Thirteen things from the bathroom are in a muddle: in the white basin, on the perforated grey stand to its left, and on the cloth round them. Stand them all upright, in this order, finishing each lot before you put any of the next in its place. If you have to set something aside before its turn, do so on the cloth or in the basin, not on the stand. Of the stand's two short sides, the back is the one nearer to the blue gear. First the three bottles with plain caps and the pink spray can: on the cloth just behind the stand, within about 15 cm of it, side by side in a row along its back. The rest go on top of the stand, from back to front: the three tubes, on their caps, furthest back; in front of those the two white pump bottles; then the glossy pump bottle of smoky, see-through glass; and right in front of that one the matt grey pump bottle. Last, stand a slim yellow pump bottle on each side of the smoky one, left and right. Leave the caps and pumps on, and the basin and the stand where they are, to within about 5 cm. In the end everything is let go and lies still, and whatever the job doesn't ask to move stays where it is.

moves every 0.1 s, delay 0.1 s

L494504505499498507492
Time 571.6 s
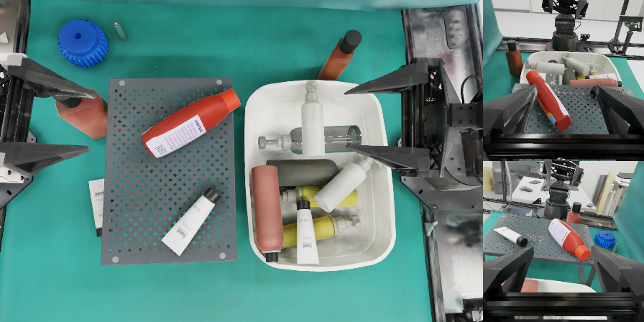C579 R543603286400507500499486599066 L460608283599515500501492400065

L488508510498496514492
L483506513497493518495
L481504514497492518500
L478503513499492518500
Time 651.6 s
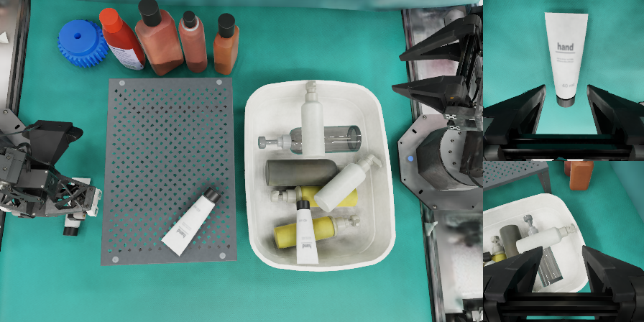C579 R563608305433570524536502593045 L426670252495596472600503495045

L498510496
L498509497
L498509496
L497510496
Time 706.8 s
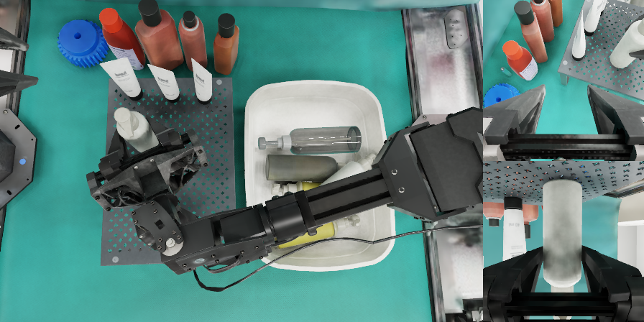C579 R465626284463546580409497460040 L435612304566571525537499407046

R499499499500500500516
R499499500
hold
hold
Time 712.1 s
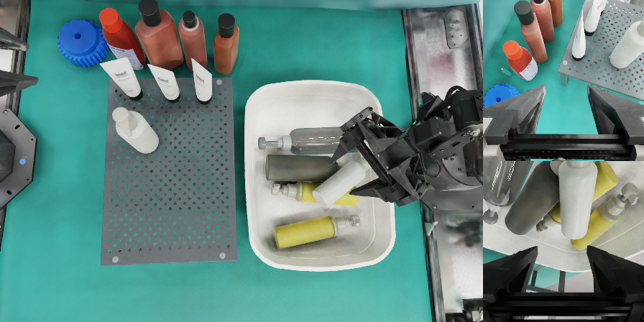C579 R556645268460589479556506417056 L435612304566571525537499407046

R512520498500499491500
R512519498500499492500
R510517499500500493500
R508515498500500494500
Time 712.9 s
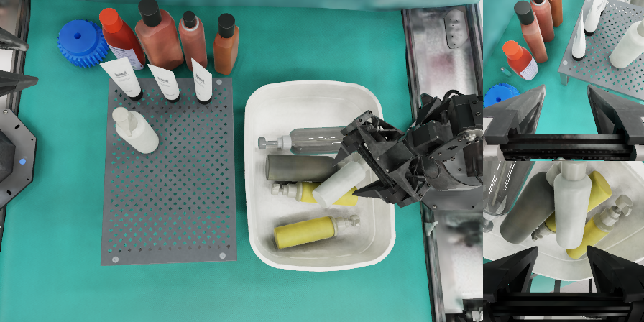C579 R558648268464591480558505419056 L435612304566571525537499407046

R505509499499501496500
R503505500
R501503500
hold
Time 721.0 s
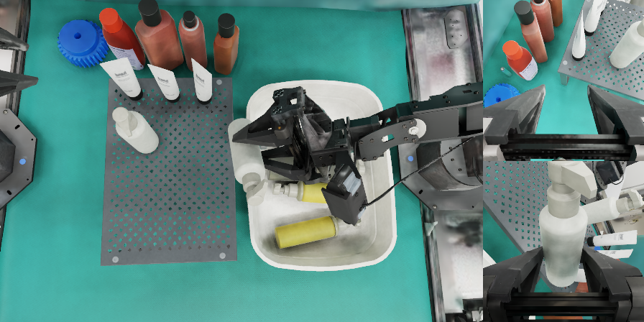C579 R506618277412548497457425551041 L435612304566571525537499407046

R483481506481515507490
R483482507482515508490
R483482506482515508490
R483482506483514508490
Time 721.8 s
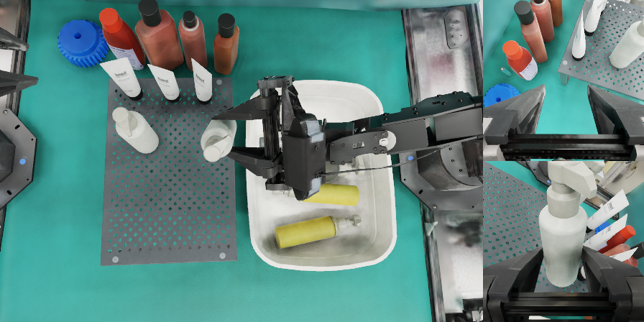C579 R497617284409541511490454588041 L435612304566571525537499407046

R482485504482514510490
R482487503482514510490
R483489503483514510490
R482489502483514511490
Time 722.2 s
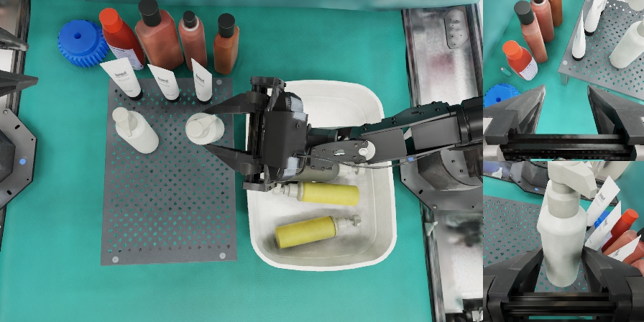C579 R493618287409537519509474596041 L435612304566571525537499407046

R483493502484514511490
R484495502485513511490
R489491501491508508490
R492491499495504506490
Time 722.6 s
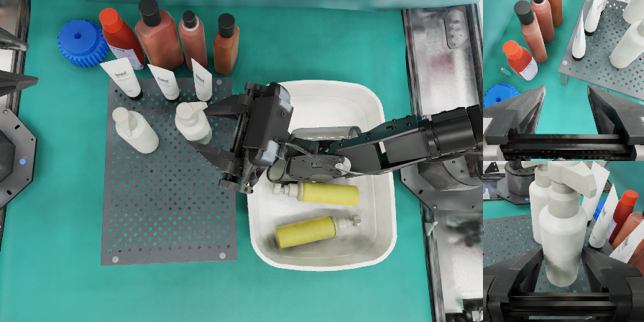C579 R489623288410535527527494596041 L435612304566571525537499407046

R493491498497502506490
R493492498497502506490
R494492498498502506490
R495492498499501505490
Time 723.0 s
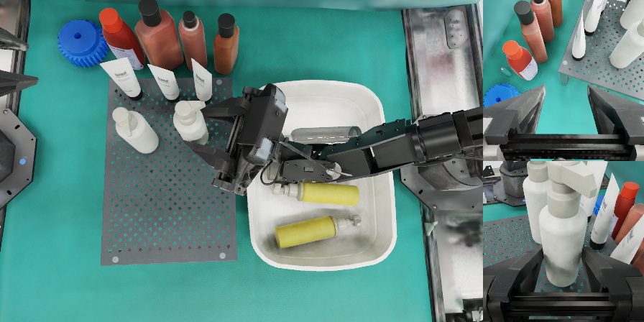C579 R488626289411534529530499595041 L435612304566571525537499407046

R495491497499501505490
R496492498498501505490
R496491498498501505490
R497489498500500505490
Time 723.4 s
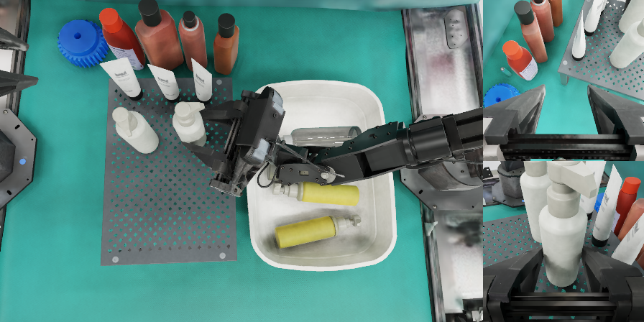C579 R487628289411534530532501595041 L435612304566571525537499407046

R498488498500500504490
R498487498500500504490
R498487498500500504490
R498487498500500503490
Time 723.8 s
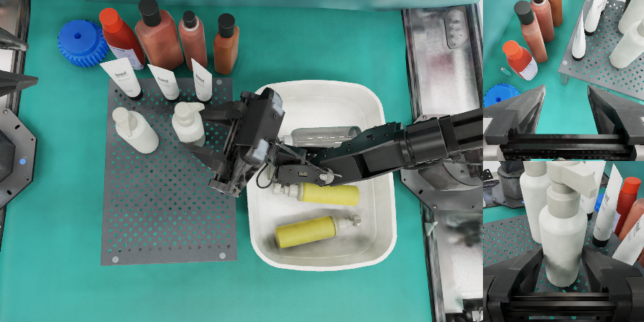C579 R487628289410533530532502595041 L435612304566571525537499407046

R499488498
R499489498
R498489500
R498490500
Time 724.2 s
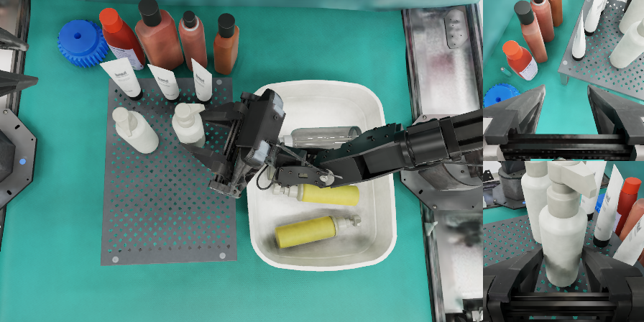C579 R487628288410532530532502595041 L435612304566571525537499407046

R499492500
R500495500
R499497500
hold
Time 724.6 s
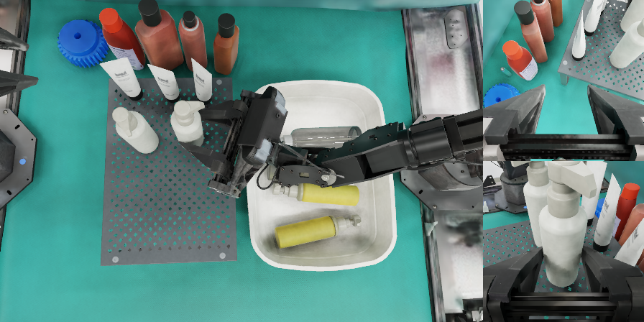C579 R487625288410531530532503595041 L435612304566571525537499407046

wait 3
R500504500500500499490
R500508500501500497490
R500506500
R500509500
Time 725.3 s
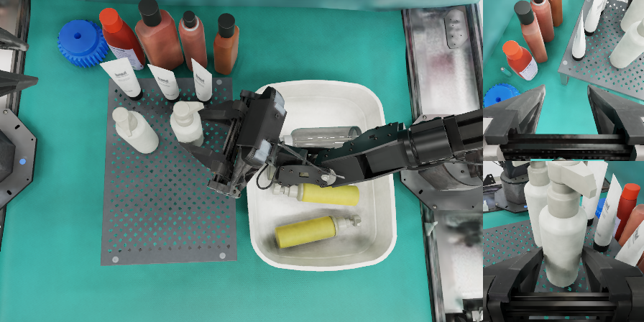C579 R487625288410531530532502595041 L435612304566571525537499407046

R499511500
R500510500
R500515500
R500518500
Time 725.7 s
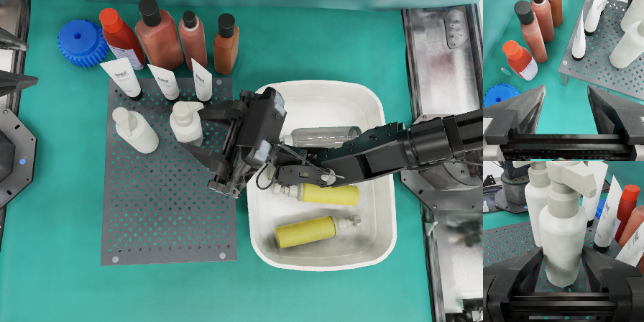C579 R487625288410530530532502595041 L435612304566571525537499407046

R501518501
R502519500
R502521501
R503521501501500497490
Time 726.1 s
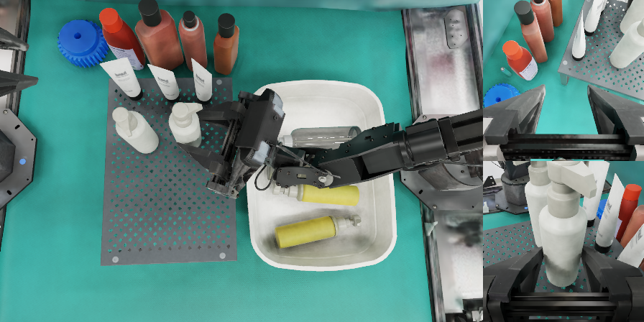C579 R486626288409530530532502595041 L435612304566571525537499407046

R503518501501500497490
R503517500500500497490
R503516500500500497490
R503516501500500497490
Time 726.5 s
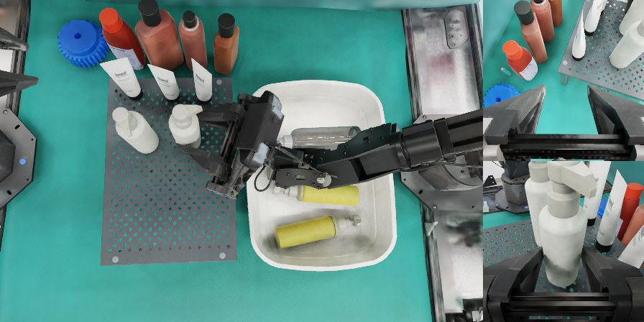C579 R486627288409529530531502595041 L435612304566571525537499407046

R504516501500500496490
R503512501
R502509501
R500500500500500500490
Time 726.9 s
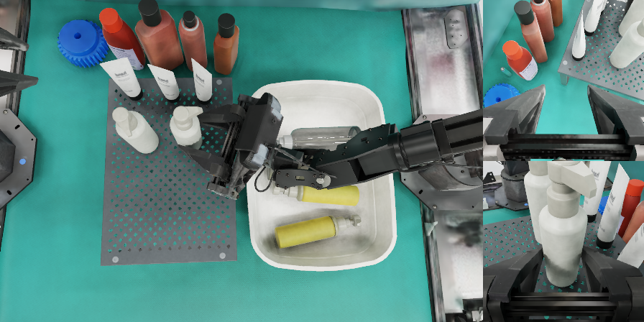C579 R486629288409530529531502595041 L435612304566571525537499407046

R500500500
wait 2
R500501501499500500518
R500500500500500500518
R500500500500500500516
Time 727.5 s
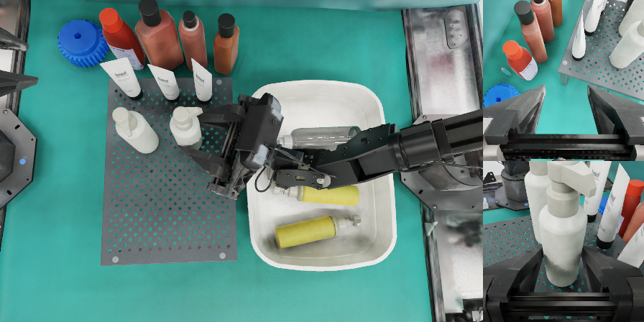C579 R486629288409530529531501595048 L435612304566571525537499407046

hold
R500498500
R500498500
R500498500
R513493497
R527490491
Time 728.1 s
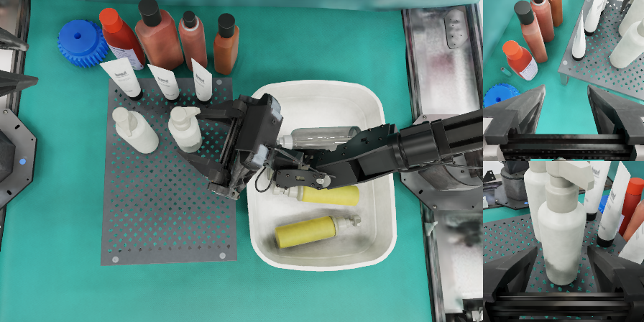C579 R487630288410531529531501595058 L435612304566571525537499407046

R523486490
R527486489500500500508
R533488492501501497508
R527489492500501498505
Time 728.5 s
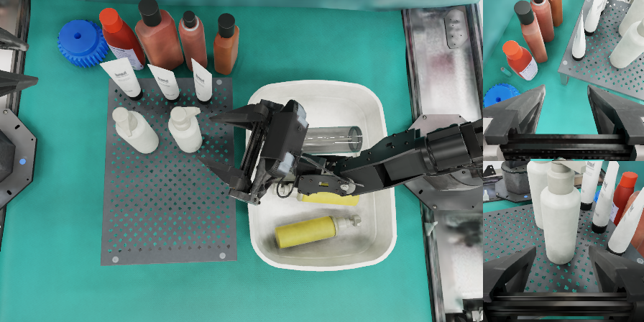C579 R496628285411533530532500595062 L435612304566571525537499407046

R524495496500502494500
R526503501501503489500
R527505503501504486500
R526506503500503485500
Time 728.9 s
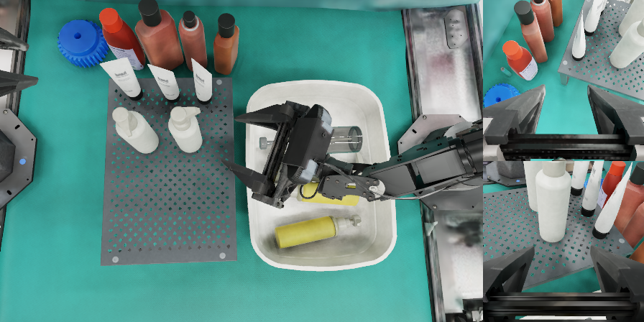C579 R505628285415541534535493594065 L435612304566571525537499407046

R525509504500503484500
R525509505499503484500
R526509505499502483500
R525509505498502483500
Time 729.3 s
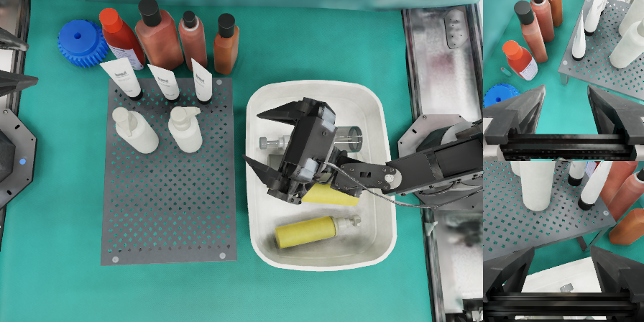C579 R514631287427557538535483592065 L435612304566571525537499407046

R525509507498501482500
R524508508497501482500
R524507509496501482500
R523505508495500482500
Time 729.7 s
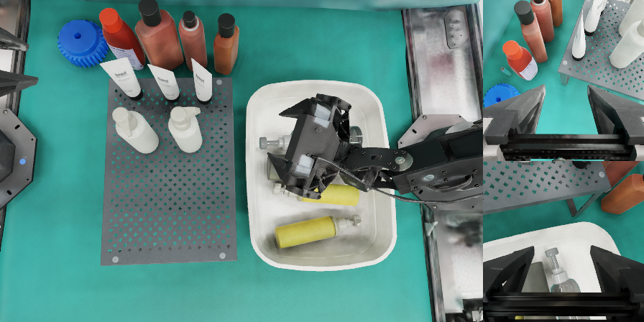C579 R524637290444574538529474592065 L435612304566571525537499407046

R522503506493499483500
R522503505492499483500
R521503504491498483500
R521504504491497483500
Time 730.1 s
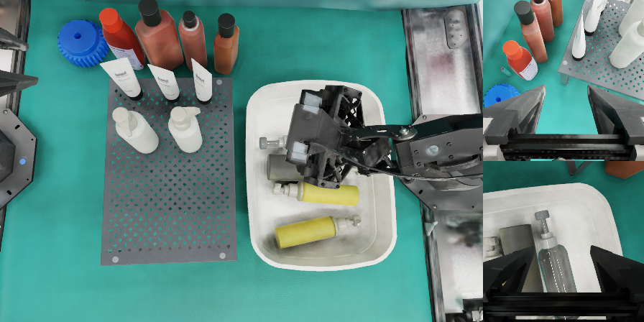C579 R533641293465588532520473594065 L435612304566571525537499407046

R521503504490497484500
R521504504490497484500
R520505503489497485500
R519505502489496485500
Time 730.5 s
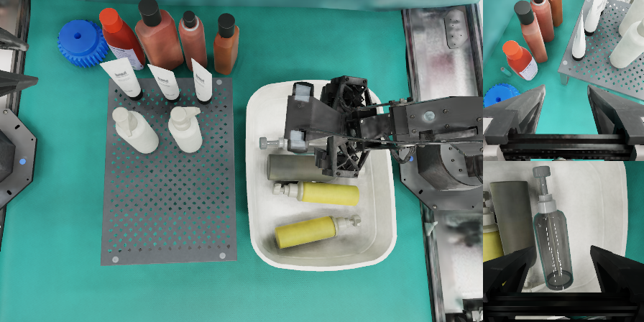C579 R543645294486597521509480598065 L435612304566571525537499407046

R519508502488496485500
R517510502488496485500
R510508501492498490500
R505509500494499495500
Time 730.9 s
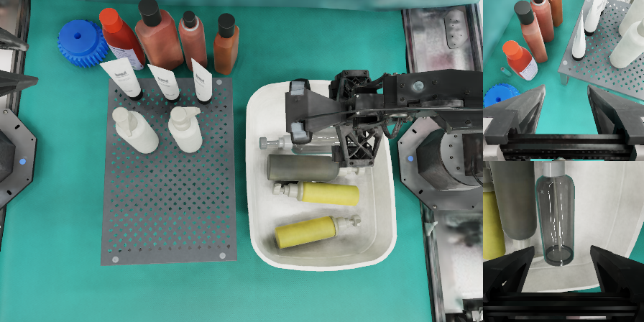C579 R551648295505600508500492600065 L435612304566571525537499407046

R502510500495499497500
R503512500496499497500
R504512501497500497500
R504512500497500497500
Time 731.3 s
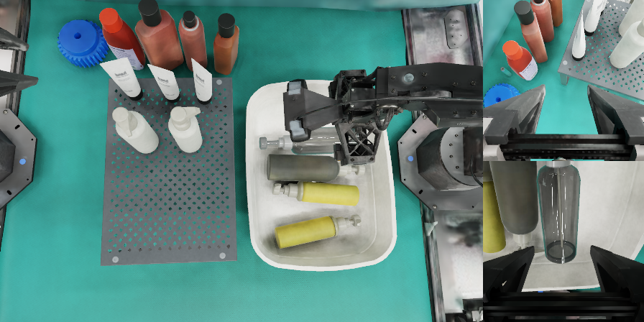C579 R553651295509599503498497600065 L435612304566571525537499407046

R503511500497500497500
R504511500497499497500
R503510500497499498500
R503509500498500498500
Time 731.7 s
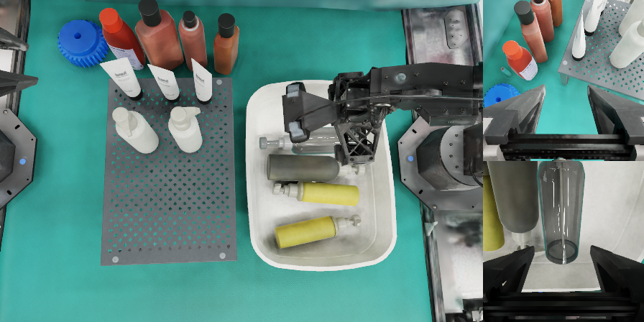C579 R555654295513599501497500600065 L435612304566571525537499407046

R501506500
R500504500
R500504500
R499504500
R499504500
R499503500
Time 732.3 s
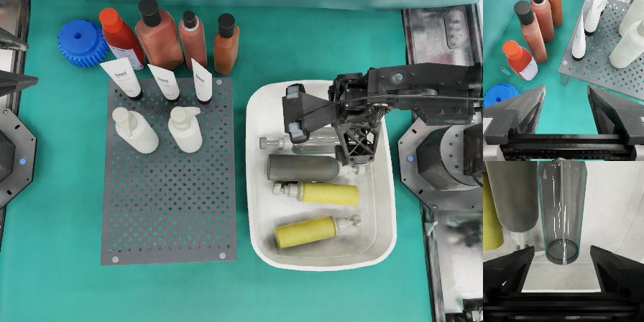C579 R555656295514599500497501600065 L435612304566571525537499407046

R500502500
hold
hold
hold
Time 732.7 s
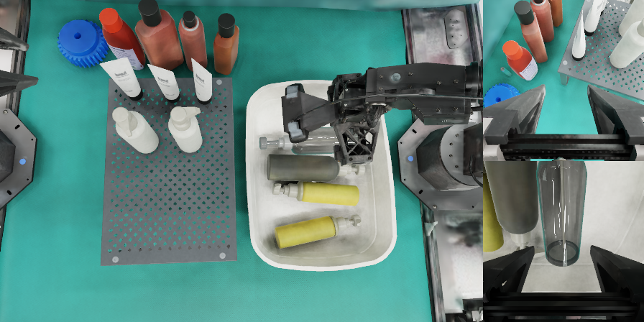C579 R555656295514599499497501600065 L435612304566571525537499407046

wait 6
R501504500
R503508500
R503511500
R503511500
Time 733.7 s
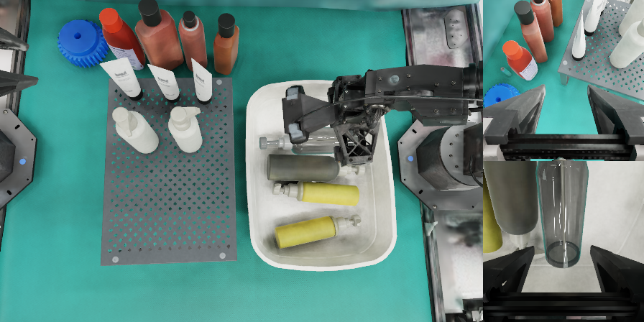C579 R556658295514599499497501600065 L435612304566571525537499407046

R502513500
R501515500
R500515500
R501513500
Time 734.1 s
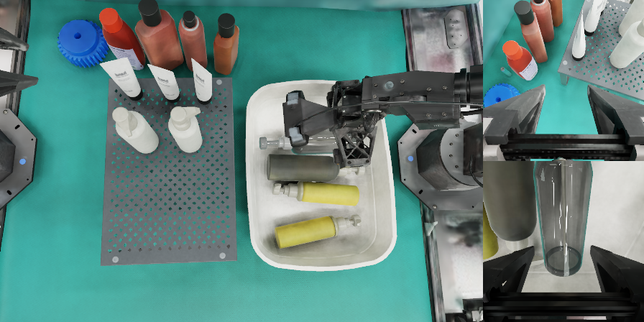C579 R557663295514599499497501600065 L435612304566571525537499407046

R501510500
R501508501
R501508501
R501509501
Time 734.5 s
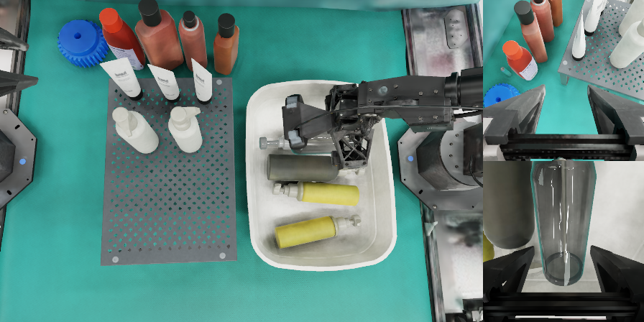C579 R557666295514599499497501600065 L435612304566571525537499407046

R501508501
R501507501
R501506500
R500504499
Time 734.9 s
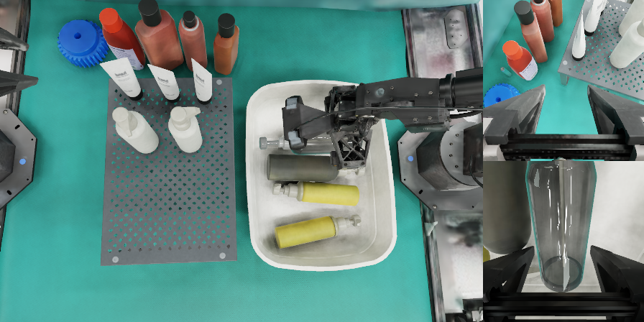C579 R558669295514599499497501600065 L435612304566571525537499407046

R499502499
R500502499
R500501498
R499501498499500501460
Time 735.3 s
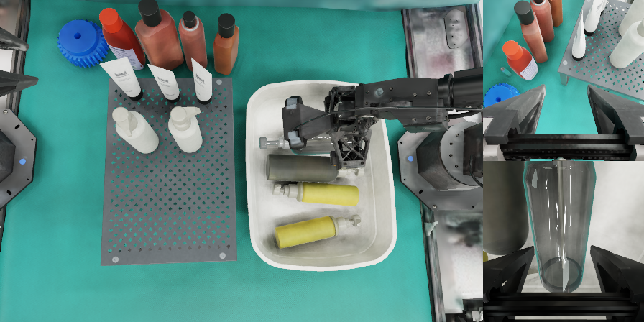C579 R558669295514599499497501600065 L435612304566571525537499407046

R499501499499500501460
R500500500500499500460
R500500500500499500460
R499500500500500500460
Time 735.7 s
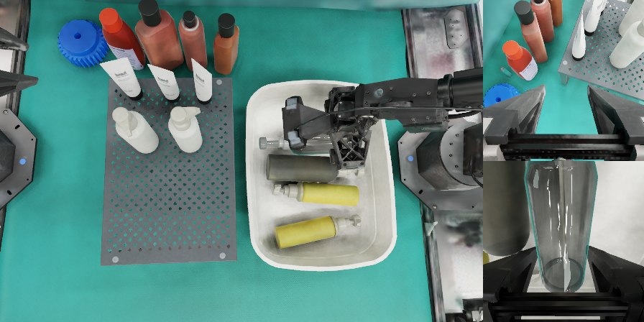C579 R558669295514599499497502600054 L435612304566571525537499407046

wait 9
R500494500
R500487501
R499480500
R497473501
R492467500499499506490
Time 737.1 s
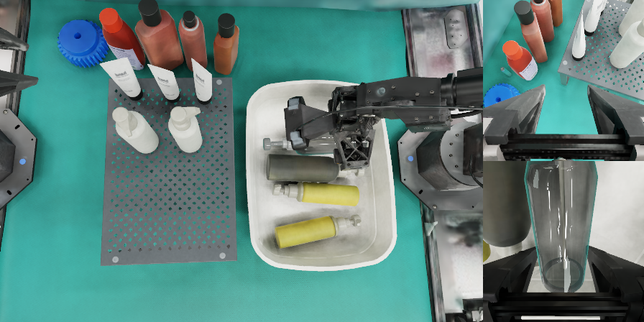C579 R560667295518598498497502600054 L435612304566571525537499407046

R489464499498498510490
R487464495497496514490
R486465494496496517490
R483465492496495521490
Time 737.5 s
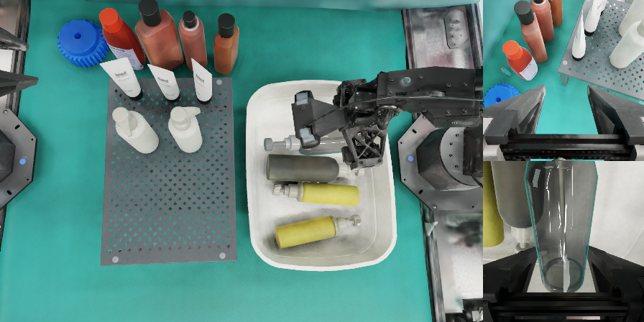C579 R558658293509599495492505600054 L435612304566571525537499407046

R483466490496494523490
R481468488497495524490
R480469488498496524490
R471468486498498525490
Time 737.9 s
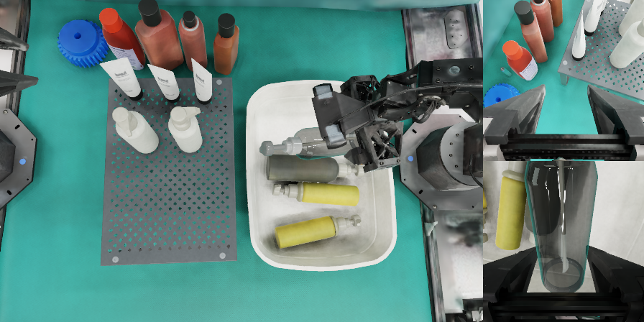C579 R552648289484598491483506598054 L435612304566571525537499407046

R464467482498499525490
R461469479497501522490
R461471479496502519490
R458470480496503519490
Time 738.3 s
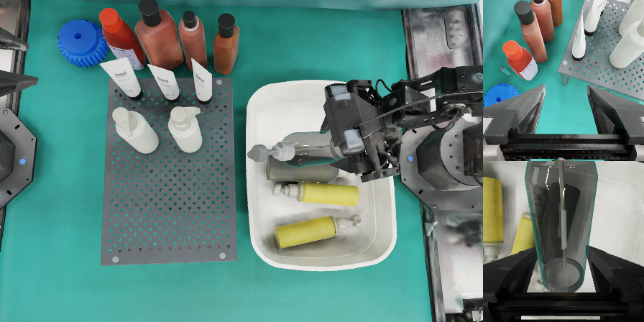C579 R543640283461592489480503598054 L435612304566571525537499407046

R467475487497503514490
R467477486496502513490
R463477483495503513490
R457474479494503515490
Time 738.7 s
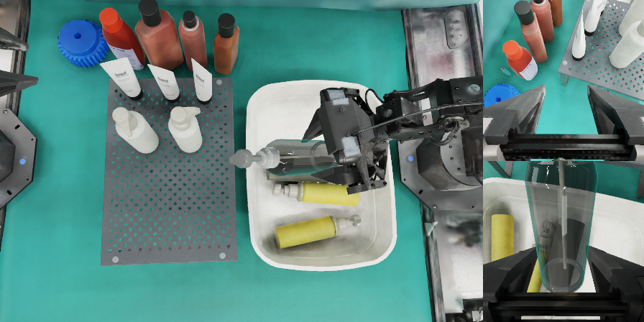C579 R533636279449585487482504598054 L435612304566571525537499407046

R466476483495502512490
R465475484495502514490
R461473484495502516490
R456471481494502518490
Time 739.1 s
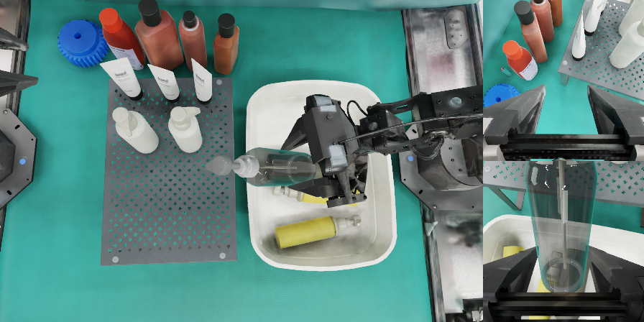C579 R523632273439578484483507598054 L435612304566571525537499407046

R454469482494502520490
R453468485494503521490
R464472490496503517490
R465473492495505517490
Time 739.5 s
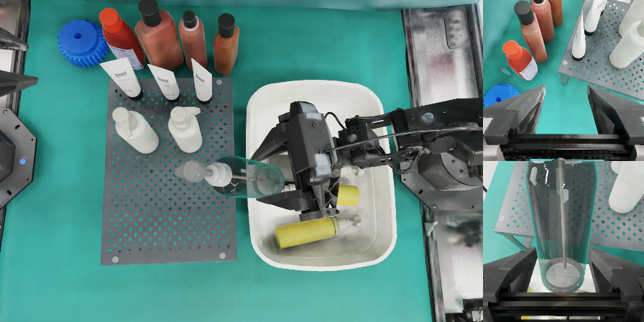C579 R510628268426565482484509598054 L435612304566571525537499407046

R462475492494506518490
R460477490492507518490
R462479490491508517490
R465481490492508516490
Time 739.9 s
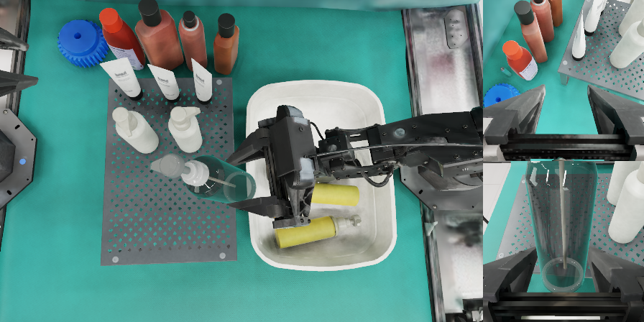C579 R500626266416552485490512599054 L435612304566571525537499407046

R468482490492508515490
R469482491494508515490
R470482493496508515490
R470478496500507516490
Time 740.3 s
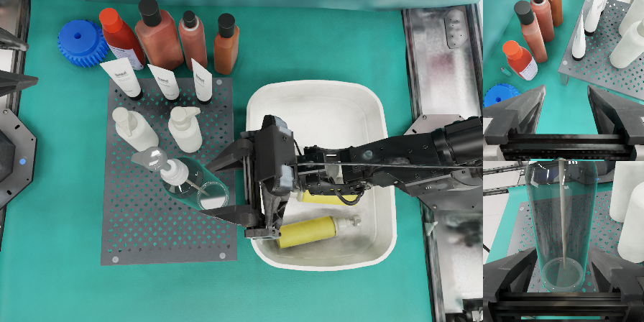C579 R491627264409540490498519598054 L435612304566571525537499407046

R471477498503506516490
R473474502505505515490
R475473503507505515490
R478477505508505514490
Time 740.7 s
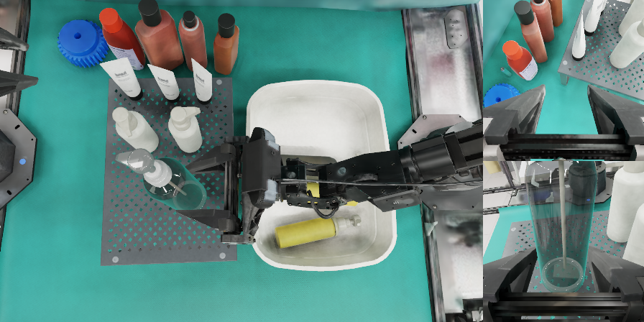C579 R483627265405530499503513599054 L435612304566571525537499407046

R480480504508504513490
R485480501506502510490
R490482499503501508490
R493484497501500507490
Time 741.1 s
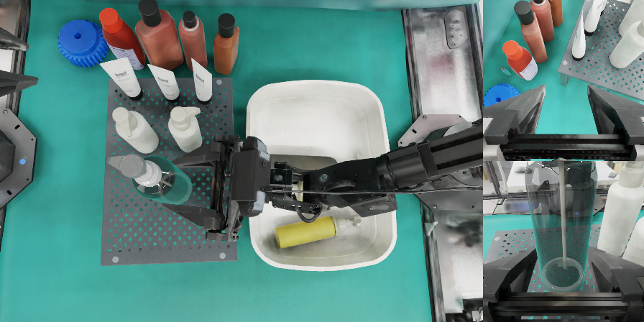C579 R479627267403523506507504600054 L435612304566571525537499407046

R493485496500500507490
R494486497500500506490
R494487496500500506490
R495486496499499506490
